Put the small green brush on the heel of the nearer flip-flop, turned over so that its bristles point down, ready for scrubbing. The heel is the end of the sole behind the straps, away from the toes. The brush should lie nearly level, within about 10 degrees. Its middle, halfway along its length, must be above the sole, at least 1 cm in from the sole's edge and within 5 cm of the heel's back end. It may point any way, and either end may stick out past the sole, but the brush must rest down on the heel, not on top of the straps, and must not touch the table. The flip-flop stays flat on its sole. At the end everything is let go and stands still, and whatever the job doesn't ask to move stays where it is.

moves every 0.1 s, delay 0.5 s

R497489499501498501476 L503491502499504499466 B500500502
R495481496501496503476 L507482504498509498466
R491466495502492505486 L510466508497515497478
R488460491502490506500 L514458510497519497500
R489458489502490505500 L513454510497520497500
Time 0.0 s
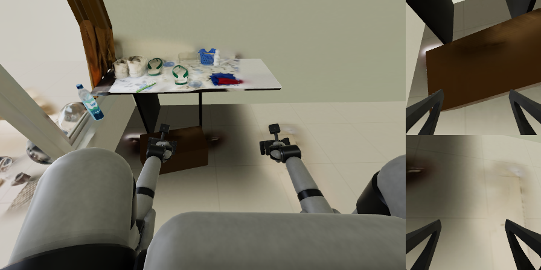C546 R590656383514566574598479500089e577604266 L449658386488565575597522496089e457604269

R489458490501490505500 L512455509496520497500
R487457491501490506500 L513456508495520496500
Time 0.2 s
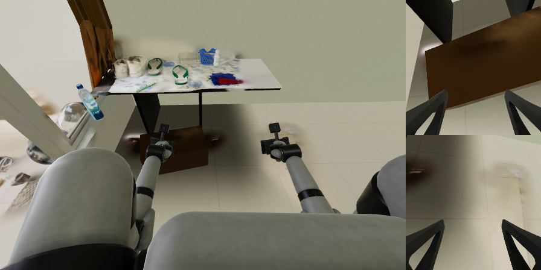C546 R589652384513565575598480500072e578604265 L449656386490567574597522494067e455604269

R488455492502490506500 L514455509496520497500
R488455492502490506500 L514454508496520497500
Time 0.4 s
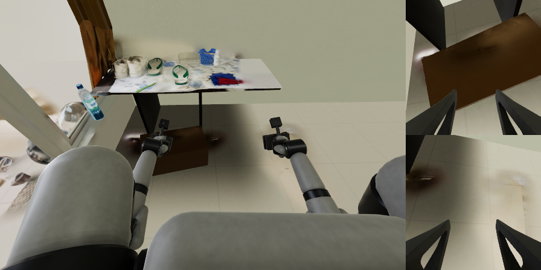C546 R586643384506563577598483506064e580603263 L451649388500568573597519483053e450601270

R488455492502489506500 L514455508495519497500
R487454493503489506500 L512455508495519497500
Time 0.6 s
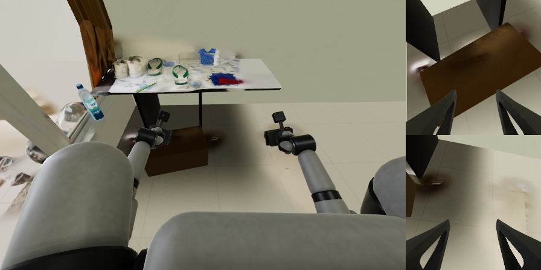C546 R583634382498562579598486513065e584603261 L454640390511570571594516469054e444597272

R487452494503490505500 L511456508495519497500
R488458496503491505500 L509463506497516497500
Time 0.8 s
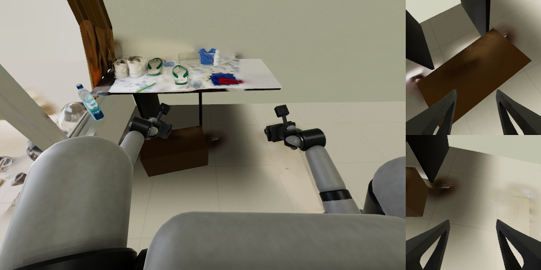C546 R581624381491560579598490519065e587601260 L456632391522572566589512457054e439591275

R491465496502493504500 L508468506498513497500
R496484497500496502500 L505484502498508498500
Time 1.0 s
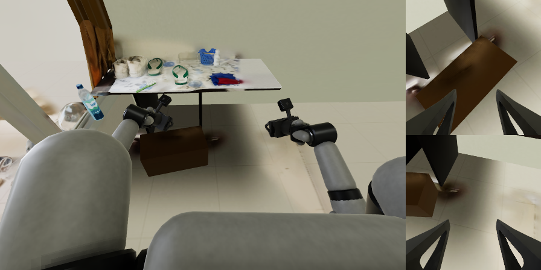C546 R578616379482559579596494526065e590600259 L460623393533573560583509444054e434584279

R498495499 L503498499498503500500
R500501499 L501504497
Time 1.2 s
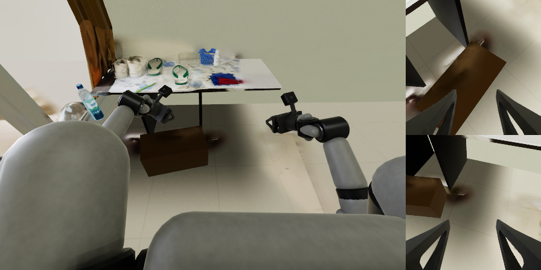C546 R576609378476557579595497531065e592599259 L462616394539574554577506436054e432578283

R500502498 L501505497
R500502499 L500504497
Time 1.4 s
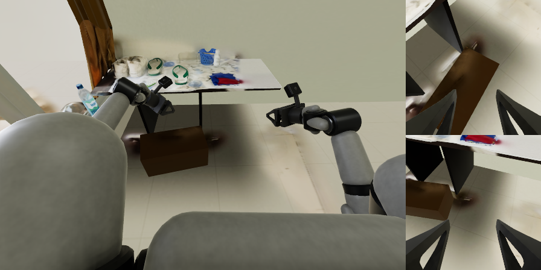C546 R573598377469554578593499538065e594597261 L464606396548574547568503426054e430570287

R500502499 L500504497
R500502499 L500504497
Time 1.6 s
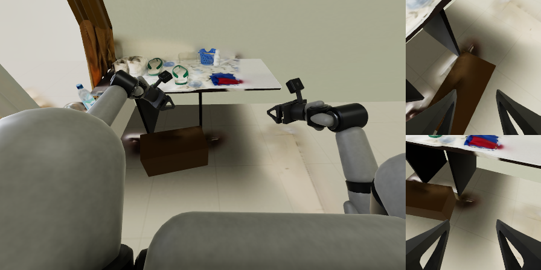C546 R573595377467553578592500539065e594596262 L465602397551574545565502424054e430567289

R500502499 L500503498
R500502498 L500503498
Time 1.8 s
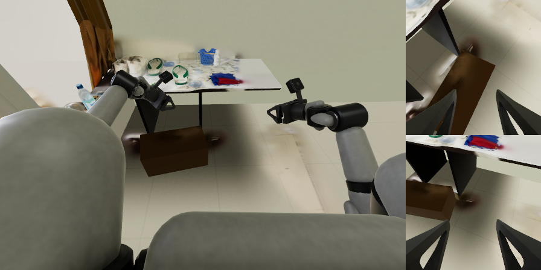C546 R572595377467553578592500540065e594596262 L465603397551574544564502423054e430567289

R500502498 L500503498
R500502499 L501503498
R500502499 L500503498
R500502499 L500503498
R500502499 L500503498
R500502499 L501503498
R500502499 L501503498
R500502499 L500502498
R500502499 L500502498
L500502498
L501502499
L501502499
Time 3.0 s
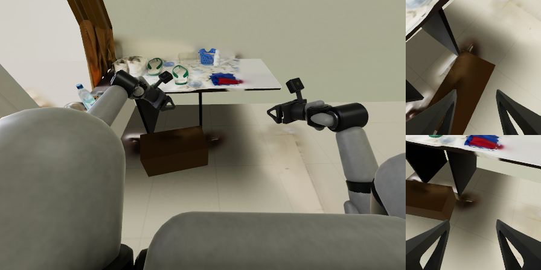C546 R572595377466553578592500540065e594596262 L465603397550574544564502423054e430567289

L501502499
L501502499
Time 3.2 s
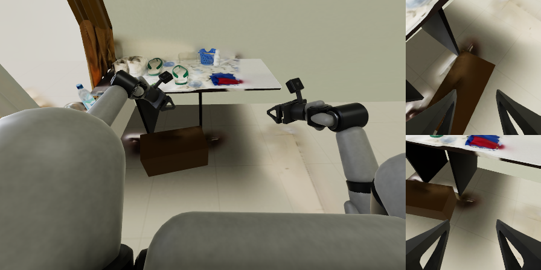C546 R572595377466553578592500540065e594596262 L465603397550574544564502423054e430567289

L501502499
L501502499
L501502499 B505500503
L501502499 B510500505
B515500507
B518500508
B519500508
B519500509
B519500508
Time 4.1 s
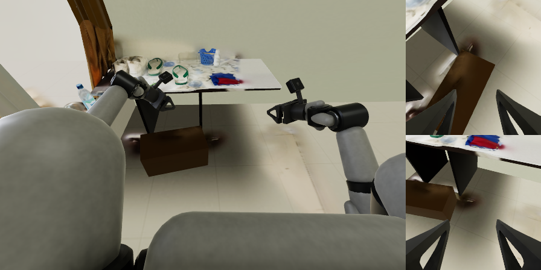C546 R572595377466553578591500540065e594596263 L465603397550575544564501423054e430567289

B519500508
B519500508
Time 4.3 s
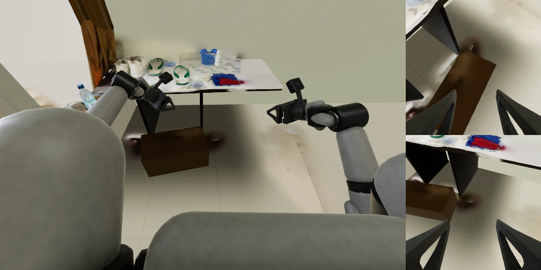C545 R573594375467553578592500539065e593594260 L466602396551575543563501422054e429565289

B519500508
B519500509
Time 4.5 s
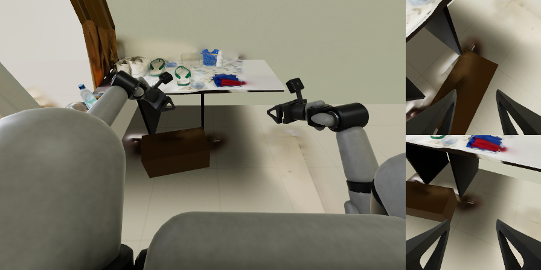C546 R569592379465553577591500542065e593592265 L462600397550575544565501424054e429563289

B519500508
B519501508
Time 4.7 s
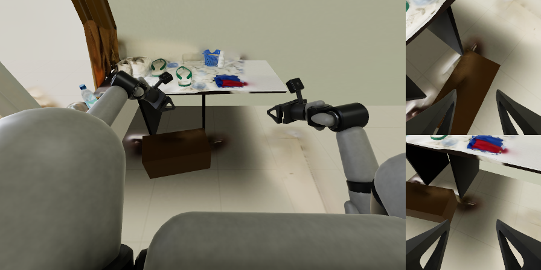C546 R567595383465553577591500541065e590596268 L460604401550575544565501424054e426567293

B519501508
B519501508
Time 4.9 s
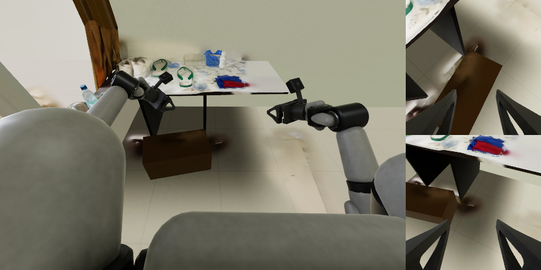C546 R570595377465553577591500541065e593596262 L463604396550575544565501424054e428567288

B519501509
B519501509
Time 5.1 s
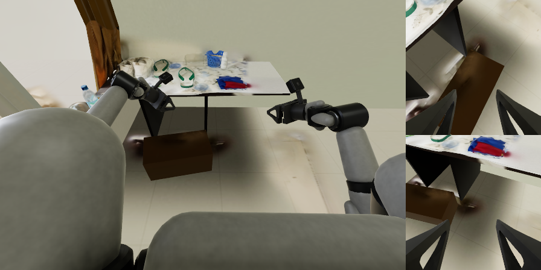C546 R571595377465553577591500541065e594596262 L463604396550575544565501424054e429567288

B519501508
B520501508
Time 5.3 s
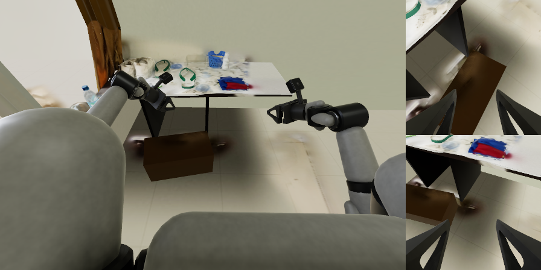C546 R571594380466553578592500540065e593595265 L463603399551575543564501423054e428566292

B520501508
B520501508
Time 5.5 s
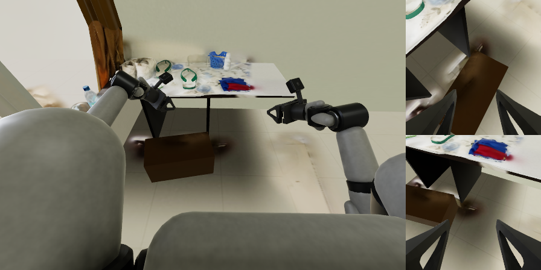C546 R571594380466553578592500540065e593595265 L463603399551575543564501423054e428566292

B519501508
B519501508
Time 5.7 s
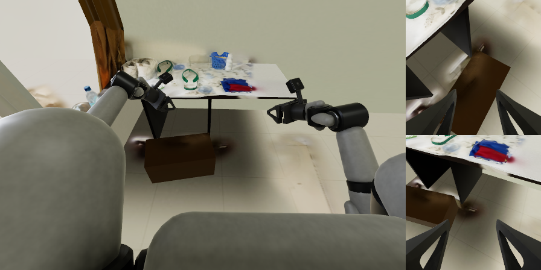C546 R570596378465553577591500541065e592596263 L462604397550575544565501424054e428567289

B519502508
B519502508
